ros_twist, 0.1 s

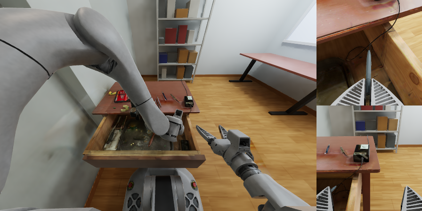R 346 -261 79, 93 -1 -36, -1 -100 0, 119. L 435 -110 -38, 56 -26 -79, -41 -91 0, 8. Base. Camera 53 24 513, 74 0 -67, 0 -100 -1

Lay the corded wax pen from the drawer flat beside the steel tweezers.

right_twist: {linear: {x: 0.000, y: 0.000, z: 0.000}, angular: {x: 0.00, y: 0.00, z: 0.00}}
right_gripper: {position: 0.119}
left_twist: {linear: {x: 0.008, y: 0.018, z: 0.115}, angular: {x: -0.03, y: -0.01, z: -0.69}}
left_gripper: {position: 0.000}
cmd_vel: {linear: {x: 0.000, y: 0.000}, angular: {z: 0.00}}
